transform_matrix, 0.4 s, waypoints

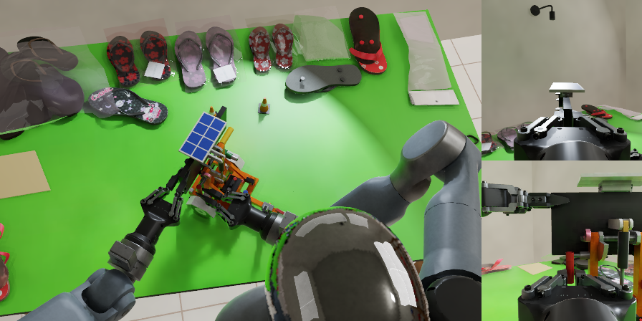R 416 116 133, 62 79 0, 79 -62 0, 12. L 422 141 243, 79 -62 0, -61 -79 -5, 12. Camera -38 104 1206, 43 -8 -90, -18 -98 0
right matrix: 0.001 0.785 0.619 0.416 -0.002 -0.619 0.785 0.116 1.000 -0.002 0.001 0.133; gripper: 0.012
left matrix: -0.035 -0.614 0.788 0.422 -0.038 -0.787 -0.615 0.141 0.999 -0.052 0.004 0.243; gripper: 0.012

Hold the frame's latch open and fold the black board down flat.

right matrix: 0.004 0.791 0.612 0.414 -0.002 -0.612 0.791 0.118 1.000 -0.004 -0.001 0.133; gripper: 0.000
left matrix: -0.287 -0.546 0.787 0.406 -0.363 -0.698 -0.617 0.121 0.887 -0.463 0.002 0.246; gripper: 0.000
